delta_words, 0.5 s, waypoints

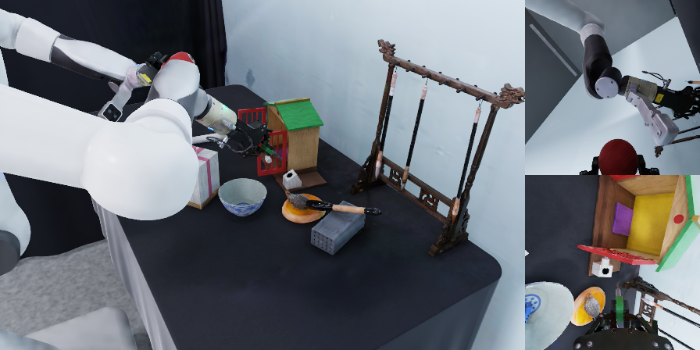R 9 482 867, 61 67 42, 56 -74 36, 9. L -206 328 959, 66 -32 -68, 55 83 14, 56. Camera 621, 0 54 84, 100 0 0

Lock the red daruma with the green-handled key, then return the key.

R left 25 up 34 near 49 tipaway 12 ccw 22 tipright 21 close 9 L close 10
